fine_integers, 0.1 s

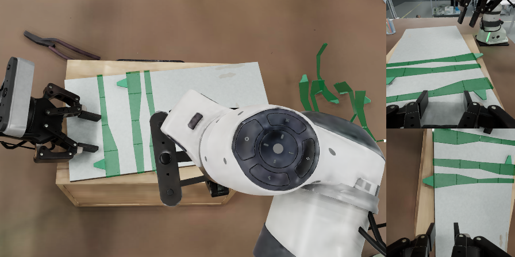R 220 -83 283, 32 6 -94, 93 16 33, 32. L 271 112 229, -1 -86 -50, -100 1 0, 57. Camera 0 1 917, 38 -10 -92, -2 -100 10
21955,-8342,28337,18657,22242,3783,3173,27082,11207,22916,15747,-15942,9062,5685

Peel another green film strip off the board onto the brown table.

18850,-2170,27401,18663,21741,4214,3058,26581,11772,21750,15884,-16205,8756,5626
